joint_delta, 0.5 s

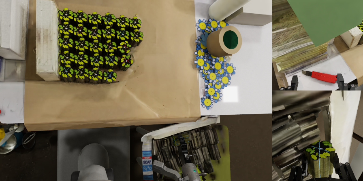R joints -75 2 29 -130 -79 -17 22, 114 -385 -123, 56 -14 -82, 83 12 55, 44. L joints 71 46 -106 -123 -58 57 -64, 259 414 284, 74 -34 -58, -41 -91 2, 70. Camera 293 -13 699, 7 -21 -98, -3 -98 21

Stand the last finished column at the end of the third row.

R419541668552830268402486 L500500500500500500500501
